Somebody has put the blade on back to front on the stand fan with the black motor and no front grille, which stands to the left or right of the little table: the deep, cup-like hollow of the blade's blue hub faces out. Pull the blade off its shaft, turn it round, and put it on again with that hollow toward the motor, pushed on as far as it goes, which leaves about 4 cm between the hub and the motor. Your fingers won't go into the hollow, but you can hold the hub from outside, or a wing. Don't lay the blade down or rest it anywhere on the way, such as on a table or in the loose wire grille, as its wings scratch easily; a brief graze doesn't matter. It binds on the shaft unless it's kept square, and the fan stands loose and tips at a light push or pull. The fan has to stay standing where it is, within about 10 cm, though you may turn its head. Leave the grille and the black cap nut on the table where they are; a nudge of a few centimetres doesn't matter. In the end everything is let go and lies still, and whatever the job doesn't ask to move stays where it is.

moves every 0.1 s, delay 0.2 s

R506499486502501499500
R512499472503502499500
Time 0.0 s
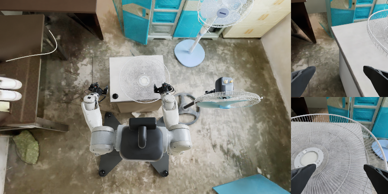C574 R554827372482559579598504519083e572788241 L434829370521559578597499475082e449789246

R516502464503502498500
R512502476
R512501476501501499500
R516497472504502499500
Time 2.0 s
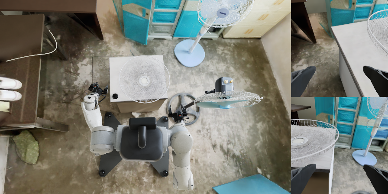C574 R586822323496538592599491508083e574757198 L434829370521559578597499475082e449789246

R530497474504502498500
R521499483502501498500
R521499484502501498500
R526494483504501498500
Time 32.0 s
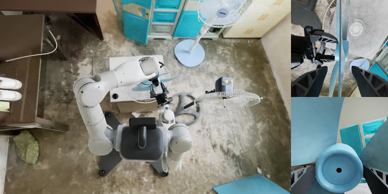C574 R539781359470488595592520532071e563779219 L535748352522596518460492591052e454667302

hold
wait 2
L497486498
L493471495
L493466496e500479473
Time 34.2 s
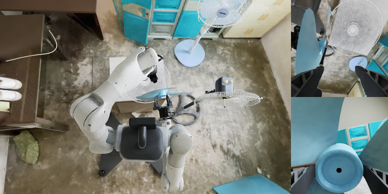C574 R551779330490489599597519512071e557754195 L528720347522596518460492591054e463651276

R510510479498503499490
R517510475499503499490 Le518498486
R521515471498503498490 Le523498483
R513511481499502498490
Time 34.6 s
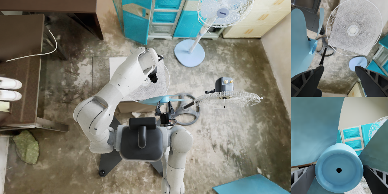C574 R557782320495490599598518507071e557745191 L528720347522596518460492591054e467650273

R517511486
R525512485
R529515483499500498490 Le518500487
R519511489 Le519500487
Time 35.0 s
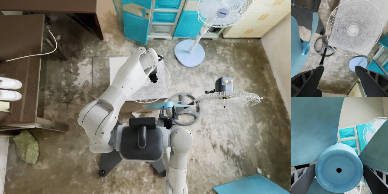C574 R564786314497490599598518505071e561742190 L528720347522596518460492591054e471650270

R521510492499499498490
R528510491e512503501
R533513491500498498490e511505502
R523508494
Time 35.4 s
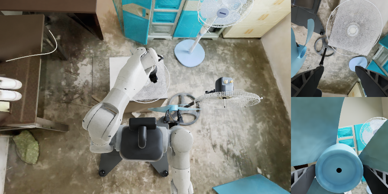C574 R574790310496490599598516506071e568741190 L528720347522596518460492591054e474650268

R523507495500499498490
R529507494 Le508501494
R535510494499499497490e507508504 Le508501495
R523507496e493510503
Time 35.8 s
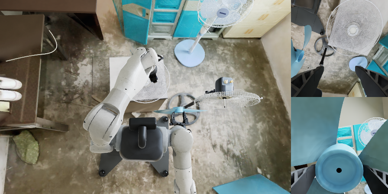C574 R587794308494490599599514508071e573743191 L528720347522596518460492591054e475650267

R527504496
R532504495500501499490
R536506494e506509505
R523504496e496511504
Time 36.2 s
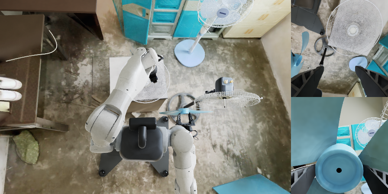C574 R597796306494490599599513507071e575746192 L528720347522596518460492591054e476650267

R526503496500502498490
R532503494
R538504493500501498490
R525503496e502509505
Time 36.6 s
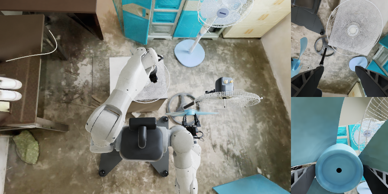C574 R610797304495490599599511506071e577749194 L528720347522596518460492591054e477651267

R524503496499502498490e499510505
R532503495
R538503494500502498490
R525503496
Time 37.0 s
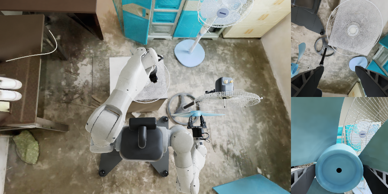C574 R620798302497490599599509504071e580751196 L528720347522596518460492591054e477651267

R525503496499501499490
R531504495499502498490
R538505494500502497490e512512512
R525503496e506511509
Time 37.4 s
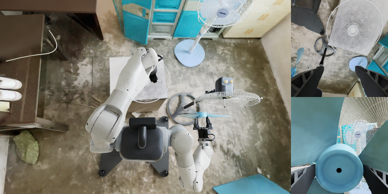C574 R634800300498491600600506502071e586754200 L528720347522596518460492591054e477651267

R527502497500502499490
R532504495500502498490
R538505494499503498490
R526504496
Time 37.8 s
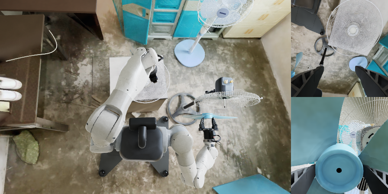C574 R645802299500491600600504500071e591758205 L528720347522596518460492591054e477651267

R523503497500501499490
R524503496
R526502496500502498490
R521502497
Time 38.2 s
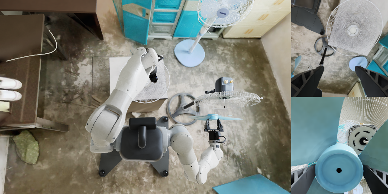C574 R654803297501491600600502499071e595760209 L528720347522596518460492591054e477651267

R516501498
R513500498
R510500498
R509500499
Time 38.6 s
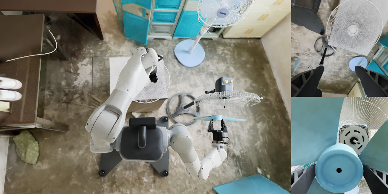C574 R660804297502491600600501498071e599761213 L528720347522596518460492591054e477651267

R508500499500501499490
R509499499
R509499499
R509499499
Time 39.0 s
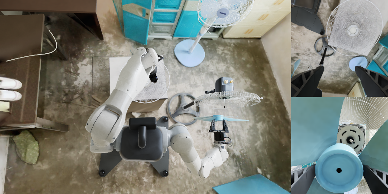C574 R664805296503491600600500497071e601762216 L528720347522596518460492591054e477651267

R505499499
R503499500
hold
hold
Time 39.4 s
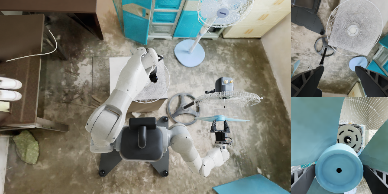C574 R665805296503491600600500497071e602762217 L528720347522596518460492591054e477651267

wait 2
R510488510499501499490
R519477520498502498490
R514479521
R505490514
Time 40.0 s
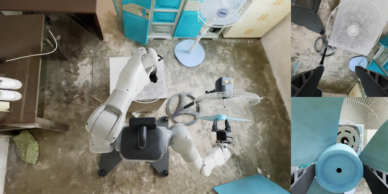C574 R670799301505492600600498495071e604761217 L528720347522596518460492591054e477651267

R502497509
R502498508
R502498507
R502498507499500500490
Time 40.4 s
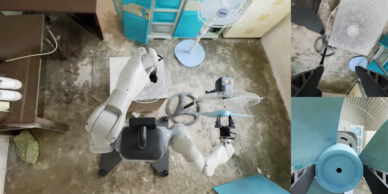C574 R672797305505492600600498495071e606759217 L528720347522596518460492591054e477651267

R501498507
R501498506
R500499504
R500500502
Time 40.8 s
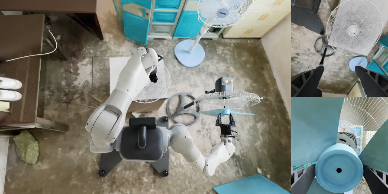C574 R673796307505493600600498495071e607758218 L528720347522596518460492591054e477651267

hold
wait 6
R500501502
R501501503500501500490
R501500505
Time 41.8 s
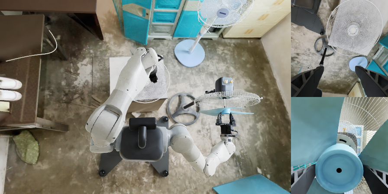C574 R673796308505493600600498495071e607758218 L528720347522596518460492591054e477651267

R500499507
R500499509
R500498510
R500498513
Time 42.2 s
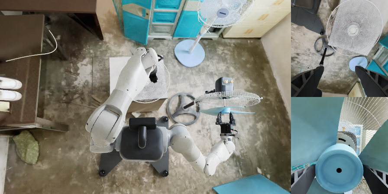C574 R673796310506493600600498494071e608758219 L528720347522596518460492591054e477651267

R500498516
R500498516
R500498514
R500498512
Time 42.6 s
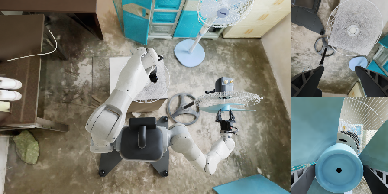C574 R673796315506493600600498494071e609759221 L528720347522596518460492591054e477651267

R500499508
R500499507
R500499507
R500499508
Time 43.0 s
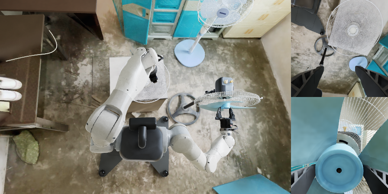C574 R674795319506493600600498494071e610759222 L528720347522596518460492591054e477651267

R500499506
R500499505
R500499505
R500499504
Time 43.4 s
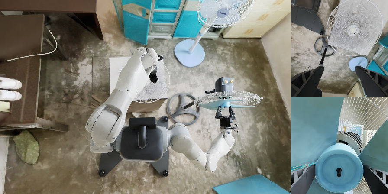C574 R674795321506493600600498494071e610759223 L528720347522596518460492591054e477651267

R500499503
R500499503
R499499503
R499499503
R499499503
R499499503
R499499503
R499499503
R499499503
R499499503
R499499503
R499499503
R499499503500500500514
R499499503500500500512
R499499502500499500510
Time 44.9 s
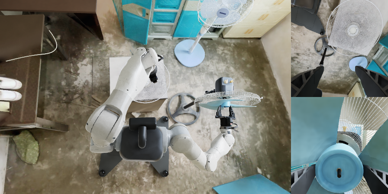C574 R674795322506493600600498494076e611759223 L528720347522596518460492591054e477651267

hold
hold
hold
hold
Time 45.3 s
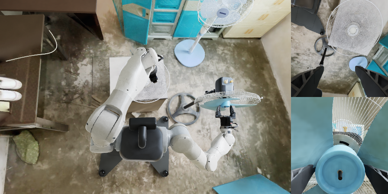C574 R674795322506493600600498494081e611759224 L528720347522596518460492591054e477651267

R499501489
R498502478
R499502474
R501501477
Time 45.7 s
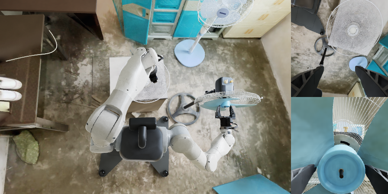C574 R673796318505493600600498495081e610759222 L528720347522596518460492591054e477651267

R501501481
R501501485
R500501488
R500500490
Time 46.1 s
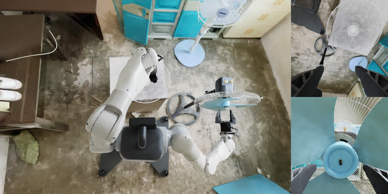C574 R673796311505493600600498495081e608758219 L528720347522596518460492591054e477651267

R501500490
R501500491
R500501491
R500500491
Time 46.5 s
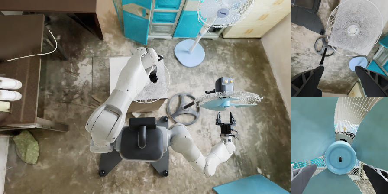C574 R673796307505493600600498495081e607758218 L528720347522596518460492591054e477651267

R501500494
R501500497
hold
hold
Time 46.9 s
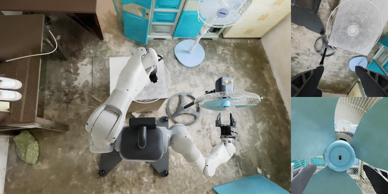C574 R673796305505493600600498495081e607758217 L528720347522596518460492591054e477651267

hold
hold
hold
hold
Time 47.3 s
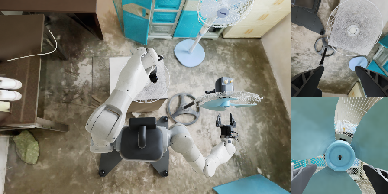C574 R673796305505493600600498494081e607758217 L528720347522596518460492591054e477651267

hold
hold
hold
hold
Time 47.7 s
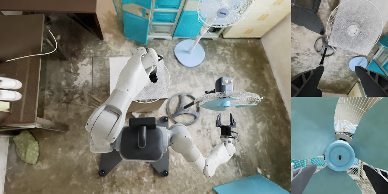C574 R673796305505493600600498494081e607758217 L528720347522596518460492591054e477651267

hold
hold
hold
hold
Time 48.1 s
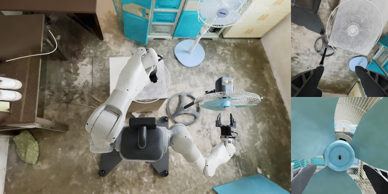C574 R673796305505493600600498494081e607758217 L528720347522596518460492591054e477651267

done
